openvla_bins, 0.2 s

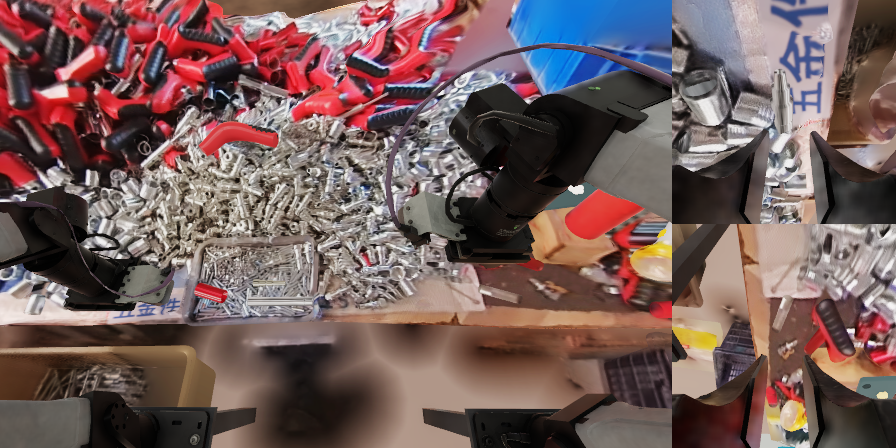R 222 44 448, -5 52 85, -1 -85 52, 28. L -415 135 563, 1 51 86, -3 86 -51, 33. Camera 598, -1 -49 -87

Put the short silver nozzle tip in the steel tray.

128 128 128 128 128 128 83 128 129 128 128 128 128 96
